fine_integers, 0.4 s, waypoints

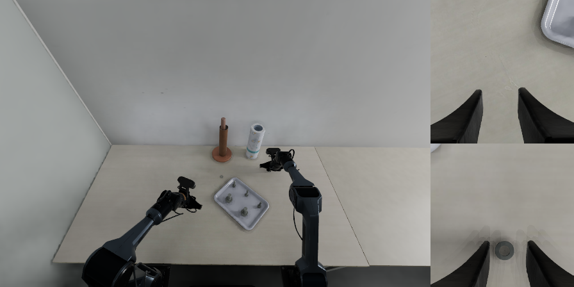R 544 -297 26, 32 0 -95, 0 -100 0, 33. L 299 165 135, 41 -18 -89, -40 -92 0, 32. Camera -61 43 952, 66 0 -75, 0 -100 0
54432,-29685,2583,30989,-26,5086,3297,29855,16502,13527,29076,-6036,6903,3208

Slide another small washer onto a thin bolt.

53975,-29398,934,31020,-13,4935,3318,29862,16531,13518,29091,-6047,6885,3266
